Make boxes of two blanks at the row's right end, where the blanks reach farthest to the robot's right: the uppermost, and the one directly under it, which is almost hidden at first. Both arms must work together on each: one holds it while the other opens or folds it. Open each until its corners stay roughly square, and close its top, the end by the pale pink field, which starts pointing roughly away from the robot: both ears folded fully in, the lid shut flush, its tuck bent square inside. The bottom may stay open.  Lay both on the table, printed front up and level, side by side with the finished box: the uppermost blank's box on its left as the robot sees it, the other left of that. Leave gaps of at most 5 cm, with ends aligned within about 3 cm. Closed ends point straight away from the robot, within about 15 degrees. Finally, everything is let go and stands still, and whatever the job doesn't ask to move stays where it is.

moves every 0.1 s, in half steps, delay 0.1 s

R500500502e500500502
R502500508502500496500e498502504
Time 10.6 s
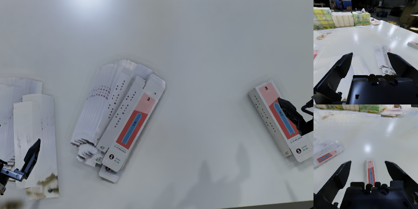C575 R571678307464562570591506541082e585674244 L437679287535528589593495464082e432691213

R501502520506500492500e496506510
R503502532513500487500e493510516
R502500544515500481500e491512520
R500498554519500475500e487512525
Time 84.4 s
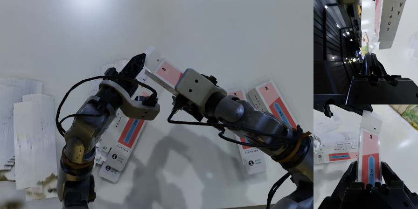C575 R515692314449569552557481580051e573667266 L497678325551530581471594484002e460700262

L494510500492498506499
L494512502494498504499
L494510502494498504499
R504498502 L494510502494498502499
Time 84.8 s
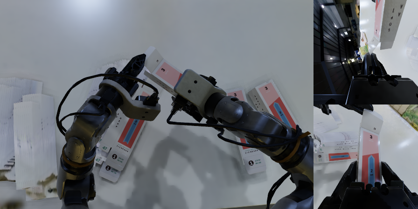C575 R514692313449569552556480580051e573667266 L497678324550532581469593481002e460699263

L494510502494498502499
L494508502
L494506502
L496504502
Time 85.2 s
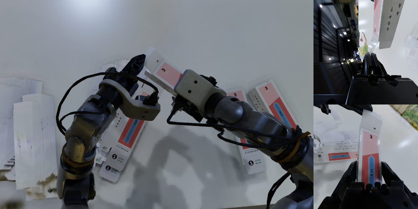C575 R515692313450569552557480580051e573667266 L497679325549534580469593480003e460699263

hold
hold
hold
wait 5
L500498500502500500515
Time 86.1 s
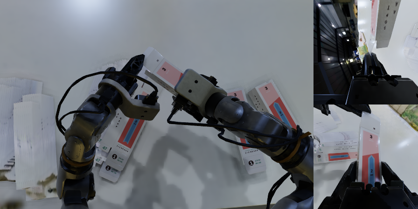C575 R515692314450568553557480580051e573667266 L497680325549535580468592478003e460699263

L500500500502500500515
L502496500502500500510
R498502498 L504494498
R498502498 L504494498
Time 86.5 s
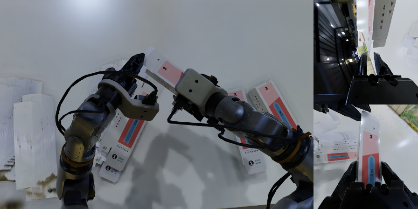C575 R515691314450568554557479579051e573667266 L496680325548537580468592477016e459699263

L504494498
L500500496508502492500
L496504494513504487500
L492506494515504487500
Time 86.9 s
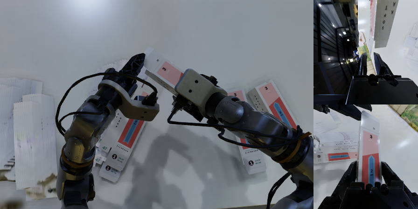C575 R515691314450568553557480580051e573667266 L496680324549534580470593480016e459700262

L494498496510504492500
L498496496504502496500
hold
hold
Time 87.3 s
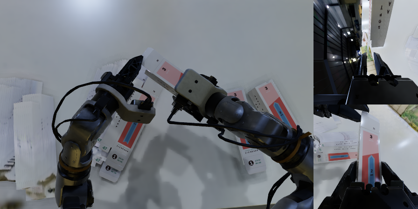C575 R515691314450568553557480580051e573667266 L496681324552527581473595485016e458703259

hold
hold
L500500500496500494500
L500496500492498490500
L500496500494498492484
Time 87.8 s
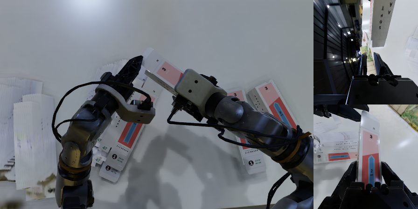C575 R515692314450568553557480580051e573667266 L496681324552527581475596484016e458703259

L500496500498498496484
L500496500500500498495
hold
hold
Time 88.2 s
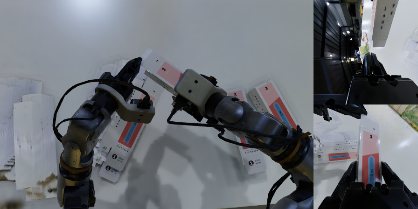C575 R515691314450568553557480580051e573667266 L495680324552527581478596481002e459703259

hold
R498500502 L498494500493496488499
R494498502 L496492502485492475499
R492496504 L494492504479490467499
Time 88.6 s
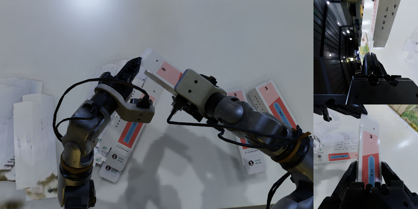C575 R515691314450568553557480580051e573667266 L495680324552527581480596480002e459703259

R492494504 L492492504478490465499
R490494502 L492492502478490465499
R490494502 L492492502478488463499
R492496502 L494494500476488465499
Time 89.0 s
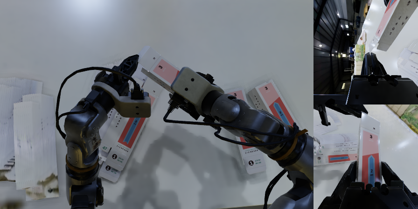C575 R513690315450568554557479580051e571666267 L494678324553527581502594467002e464704260

R492496502 L494494502476488465499
R492496502 L494492502478490465499e510494508
R492496502 L494494502478490465499e506494508
R492496502 L496494500478490465499
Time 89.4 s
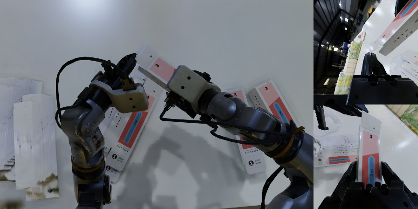C575 R511689315450568554557479580051e570666268 L493677325553526581528584454002e468703261

R494498502 L500494500476490465499
R492498502 L498492500476490465499
R492496502 L496494500475488467499
R492496502 L496496500475488467500e498488510
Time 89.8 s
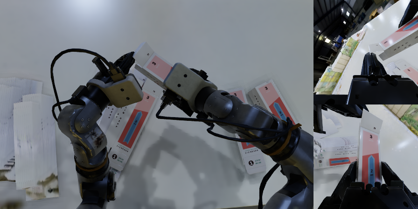C575 R510688316450568554557479580051e568665270 L492675325554525580549568446002e471702263

R494498502 L498496500477488467499e491488512
L502496498485494479500
R502504500 L506496498494498490500
R502504498 L506496498
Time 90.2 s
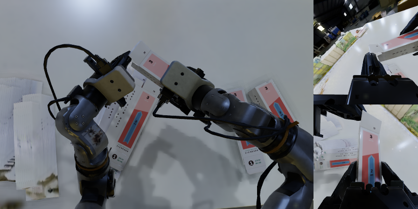C575 R508687316449567554557479580051e567665270 L490675325553526581564551442002e471700265

R502504498 L508496498
R502504498 L508496498502502502514
R502504498 L508498498502502502511
L506498498502502502507
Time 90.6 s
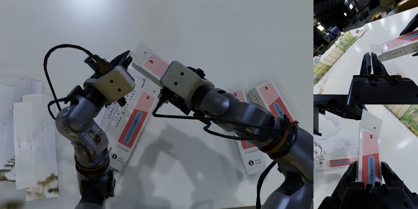C575 R509688316451568554557479579051e567665270 L491674325553526581564551442008e471700265

R496496498 L504500498
R496496498 L500500490
R496496500 L495500484
R498498500 L483498471e462502494
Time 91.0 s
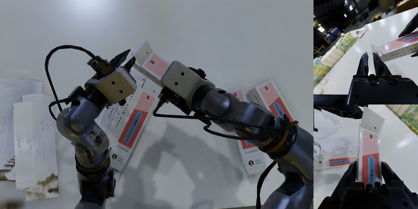C575 R509688316451569553557479579051e567665270 L492673324554525581563552442012e470700265

L476496465e448500494
R506506496504488500490 L476502465490508496500
R514512495508476500490 L481508471480518489500
R524516497516470501490 L479514473477522485500
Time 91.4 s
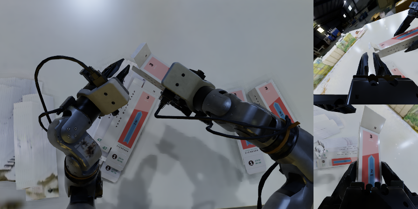C575 R509689315447568551554481582051e568665269 L488672319556527579561551440012e463699264

R520518495518466501490 L481514473477522485500e454492492
R516516493518464501490 L495516468479522483509e458496488
R516514491518464499490 L504520466477522485509
R518516491518464499490 L516520465477524481522
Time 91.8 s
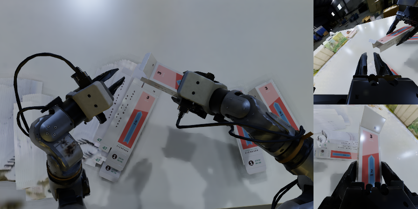C575 R513693314437564545539476589051e576667263 L487675314568531567555539426018e457698263

R520518493518466501490 L516520465479522483517
R520518493518466501490 L521524467479522483526
R522516493516466501490 L527524467481522483517
R522516493516466499490 L533522469483524481526e495514484
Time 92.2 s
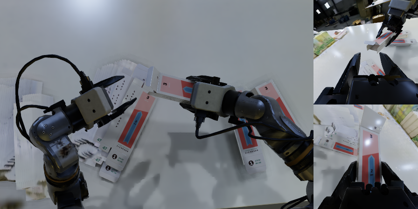C575 R517696312428559536521469593051e579669258 L491678308579532552546525415048e456700261

R524518493516466499490 L537524472483524481518e497514484
R516514495512478499490 L525516483489516487510
R514512495510480500490 L525516487488514489507
R512514493508480500490 L522516491490512490506
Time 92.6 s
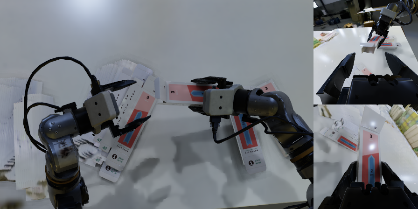C575 R520698311422556528506462592051e580672257 L497681303588528539536514408071e456702259

R514516493508480500490 L522518491490514490500
R510510494506486498490 L512514495492508494500e486502489
R510508496504488498490 L510512496494506494500e478498489
R508508496504490500490 L510512492492508494500
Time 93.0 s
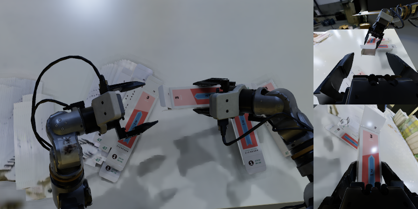C575 R522700310419555522497458591051e579673257 L500683302591525532530509405075e457703258

R508510496504490500490 L516508495492510492500
R508510494504490500490 L510508496494508494500
R508510496504490500490 L510510498494506494500
R510508496504490500490 L510508496496506494500e490502492
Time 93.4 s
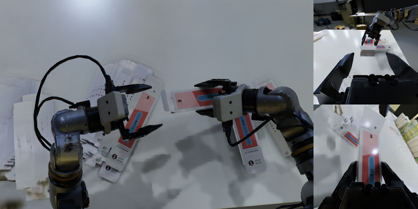C575 R523701309418554519491456589051e579675257 L503684301594523525525505403075e456703257

R506506496502492500490 L504508498496504496500e488500493
R504504498 L500504498
hold
L496502502
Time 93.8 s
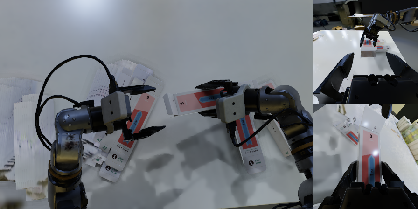C575 R524702309417553516488455588051e578676258 L505685300595522522522504403075e455703257

L494502504
L494502504
L496500502
L496500502
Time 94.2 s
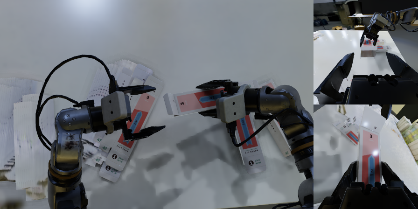C575 R524702309417553516488455588051e578676258 L505686300595522522522503403075e455703257

hold
hold
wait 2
L504518500498500502500
L506534502496498504500
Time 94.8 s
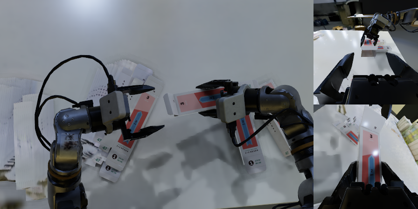C575 R524702309417553516488455588051e578676258 L504686301595522523523503403075e455703257

L510540504496498504500
L508528504
L512518505
L516512505e498498502
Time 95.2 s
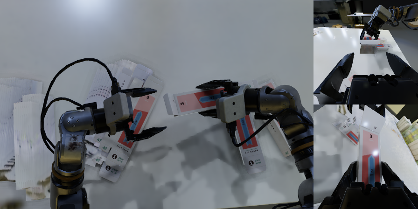C575 R524702309417553516488455588051e578676258 L505691301595523523523501403075e455705254

L520512505e498498502
L520510501
L520508501500502502500
L518506503
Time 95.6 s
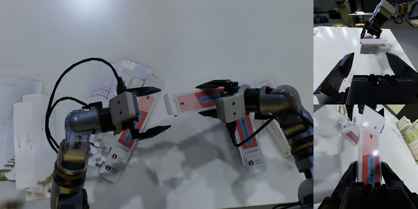C575 R524702309417553516488455588051e578676258 L508693302594524524524501403075e456705254

L518506503
L512504503502500502460
L506502502502500502460
L502500502502500502465
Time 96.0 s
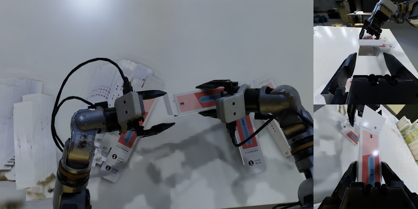C575 R524702308417553516487455588051e578676258 L510694302594524523524501403053e457705255

L504500500500502502484
L504500500500502502494
hold
hold
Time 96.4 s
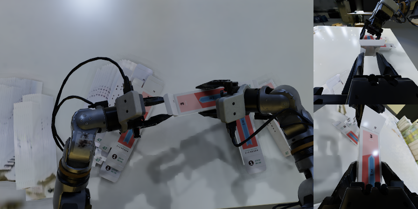C575 R524702308417554516488455588051e578676258 L510694303594524523524501403028e457705255

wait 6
L504502502
L510502502
L510502502
L506500500
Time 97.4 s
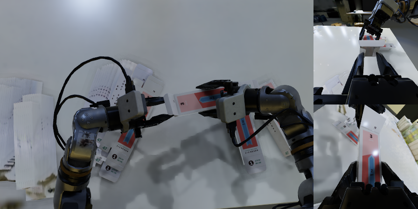C575 R524703309417554516488455588051e578676258 L511694303594525523523501403027e457705255

hold
hold
L478494495
L456488490
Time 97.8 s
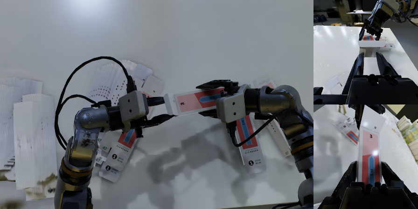C575 R524703309417554516488455588051e578676258 L511694303594525523523501403027e457705255

L439480485
L437478481
L459462486
L482444491
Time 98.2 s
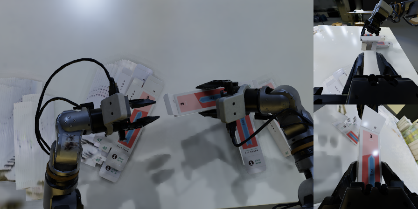C575 R524703308417553516488455588051e578676258 L502691301594526523523502403027e452703254

L506436498
L516440501
L534468508
L548492512
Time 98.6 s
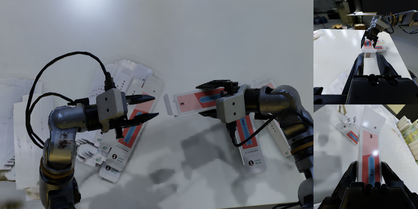C575 R524703308417553516488455588051e578676258 L504681300594525523523503403027e452699259

L544522512
L529538513
L500550506e489522471
L482556499e478526459
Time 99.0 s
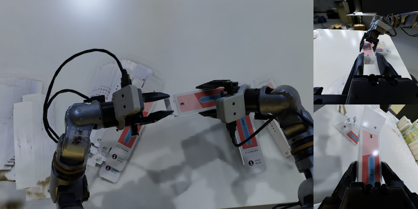C575 R525703309417554516488455589051e578676258 L510683302594524522522501403027e456700261

L488558501
R498496500 L510556504
L514534507
L510520504
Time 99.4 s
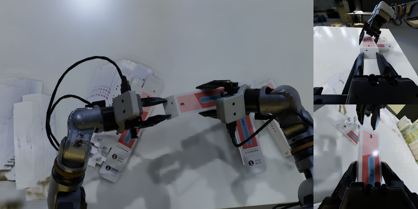C575 R524703308417554516487455588051e578676258 L510693302594525522522501403027e454704256

L506508504
L508506502
L508506502
L506504502
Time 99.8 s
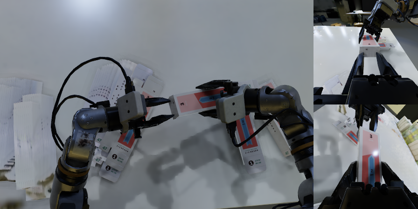C575 R524703308417554516487455588051e578676258 L511694302594525522522501403027e455704255

hold
hold
hold
L488494497
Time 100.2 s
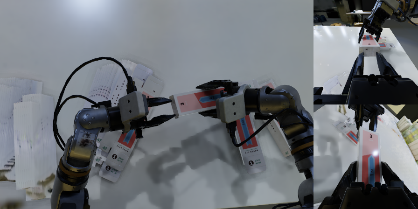C575 R524703309417554516488455588051e578676258 L512695302594525522523501403027e456705255

L480490495
L474486495
L482488495
L484490495
L486492495
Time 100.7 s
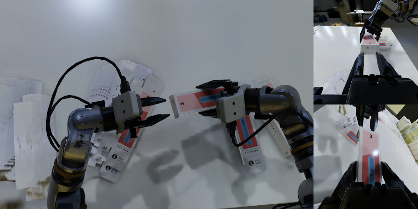C575 R524702309417553516488455588051e578676258 L509693302594525523523502403027e454704255

L482490495
L482490493
L482490493
L486492495
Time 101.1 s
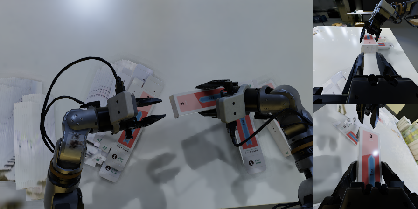C575 R524702309417553516488455588051e578676258 L506692301594525523523502403027e453703255

L492496498
L494498498
L496498498
L496500498
L496500500
hold
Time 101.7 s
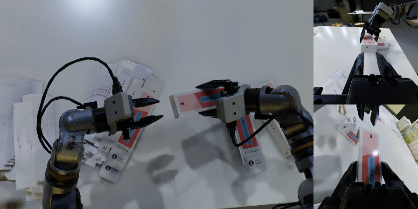C575 R524702309417553516488455588051e578676258 L505691301594525523523501403027e452703255

hold
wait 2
R502500502498512502490 L477488487
R504502504496522506490 L453474474
R502502504496526508490 L441466465
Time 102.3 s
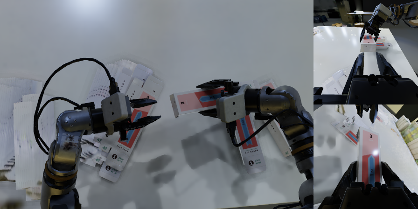C575 R525703309417553519491455589051e579676257 L502690300594525523524501403027e450703254

R498498508496528510490 L437464465
R500496508496528510490 L433466467
R502498508494528510490 L431468469
R502498508493528512490 L431468469e448472462
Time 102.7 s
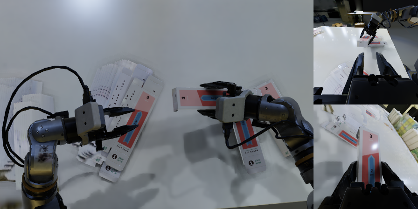C575 R526703310419551531508458590051e581675253 L491684294594525523523501403027e443700250

R502498508493530512490 L429470471e446466456
R504498506496530510490 L431468471
R504500508494534510490 L459476484502500494500
R504500508491538512490 L480486495
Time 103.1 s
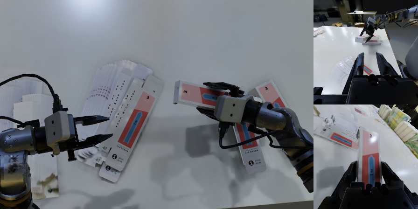C575 R526703312423547543526462589051e583674250 L480680289594526523523501403027e435695243

R506502508489542512490 L494496500e485486485
R508504506489542512490 Le483482481
R508506502490542510490
R508508498488544507490
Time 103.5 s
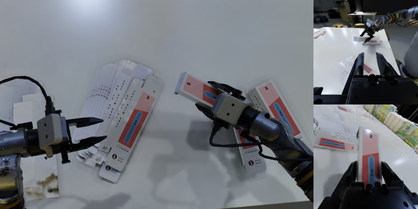C575 R527704313433546558549469581051e584673247 L478679288594525523523502403027e433692241

R508510494486544505490
R506512492486542505490e500514496
R509516488484542503490e498520500 Le487484487
R509516486484542501490 Le487482487
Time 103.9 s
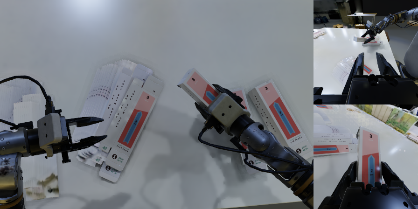C575 R529705313448548571570477567051e584673247 L478679289594524523524501403027e433692241

R511516480482540497490
R509522476478540497490
R507524472476538495490
R507526468476538495490
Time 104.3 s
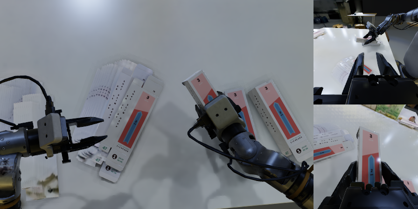C575 R530707311467556576585482550051e583676248 L478679288594524523523501403027e431690239

R509526466476536493490
R507526468478530493490 Le492488492
R507522472480524493490 Le490486492
R505516480488514495490
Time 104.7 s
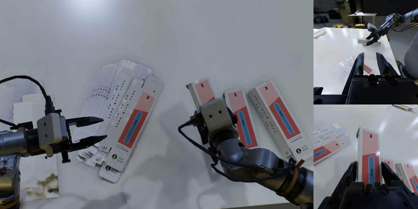C575 R531710307484565574593485533051e580680252 L478679288594524523524501403027e431690239

R505516482490512496490
R503514484490514498490
R501516482488518497490
R503516482486518497490
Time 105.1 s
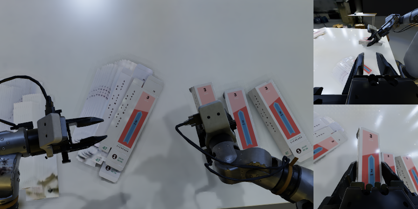C575 R532712304492570571595485526051e578681254 L478679288594524523523501403027e430689238

R503514486490512498490
R504510490494506498490
R500506494
R500504496
